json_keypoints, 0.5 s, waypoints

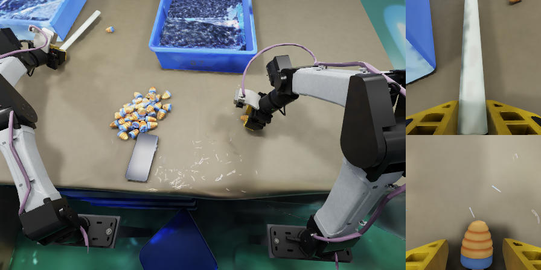R 375 -168 18, 7 45 -89, 98 -18 -2, 46. L 644 583 49, 87 -13 -47, -30 -91 -30, 22. Camera 3 -40 617, 45 4 -89, 5 -100 -2
{"right": {"points": [366.7, -221.0, 125.1, 342.2, -161.5, 18.6, 407.4, -173.5, 17.4]}, "left": {"points": [539.1, 599.2, 104.8, 637.7, 564.3, 42.5, 650.2, 602.0, 55.0]}}

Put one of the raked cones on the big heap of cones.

{"right": {"points": [366.9, -221.0, 125.1, 348.7, -162.6, 18.4, 401.1, -172.3, 17.5]}, "left": {"points": [538.9, 598.9, 104.4, 638.3, 565.9, 42.8, 649.4, 599.9, 54.1]}}
